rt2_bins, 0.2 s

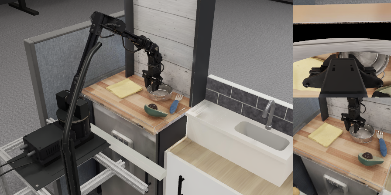R 380 27 26, -1 1 -100, -2 -100 -1, 26. Camera -454 -722 657, 63 58 -52, 68 -73 0

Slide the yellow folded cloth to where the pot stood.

0 129 129 135 128 127 128 124
